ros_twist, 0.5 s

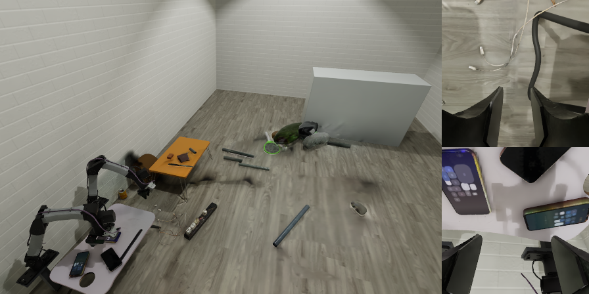R 298 -31 393, -1 -4 -100, 19 -98 4, 87. L 322 440 287, 49 -3 -87, 1 -100 4, 34. Camera 1237 -589 1611, -23 79 -56, 96 28 0

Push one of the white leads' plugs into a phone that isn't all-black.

right_twist: {linear: {x: -0.009, y: 0.083, z: -0.076}, angular: {x: -0.02, y: 0.14, z: 0.05}}
right_gripper: {position: 0.087}
left_twist: {linear: {x: 0.003, y: 0.057, z: -0.110}, angular: {x: 0.00, y: -0.07, z: 0.00}}
left_gripper: {position: 0.034}
